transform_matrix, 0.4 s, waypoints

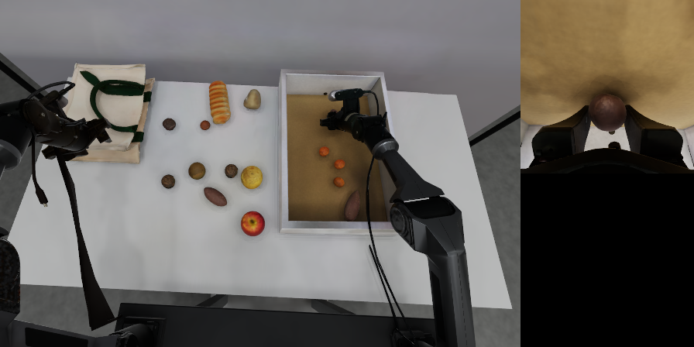R 643 -170 24, 61 12 -78, -18 98 1, 38. L 424 469 188, 28 11 -95, -58 81 -8, 56. Camera 160 47 758, 35 2 -94, 6 -100 0
right matrix: -0.770 -0.184 0.611 0.643 -0.138 0.983 0.123 -0.170 -0.623 0.010 -0.782 0.024; gripper: 0.038
left matrix: -0.765 -0.579 0.283 0.424 -0.573 0.812 0.110 0.469 -0.294 -0.078 -0.953 0.188; gripper: 0.056

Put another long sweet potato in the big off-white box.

right matrix: -0.722 -0.175 0.669 0.659 -0.121 0.984 0.128 -0.172 -0.681 0.012 -0.732 0.027; gripper: 0.036
left matrix: -0.765 -0.578 0.284 0.424 -0.573 0.812 0.111 0.469 -0.295 -0.078 -0.952 0.188; gripper: 0.057
